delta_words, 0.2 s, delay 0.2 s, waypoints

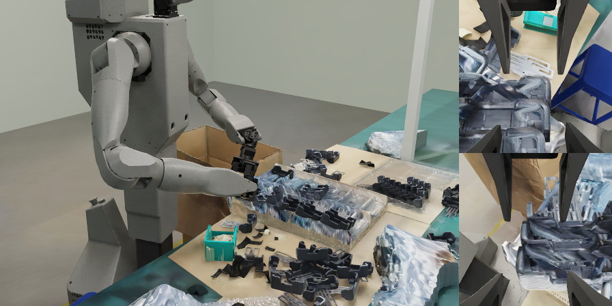R 39 796 1766, -9 47 88, 96 27 -5, 49. L 44 790 1837, -20 57 -80, -96 -27 5, 49. Camera 909, 0 34 94, 100 0 0

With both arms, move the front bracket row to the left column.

R left 1 down 3 away 4 tipaway 0 close 49 L right 1 down 1 near 3 tipaway 0 close 49
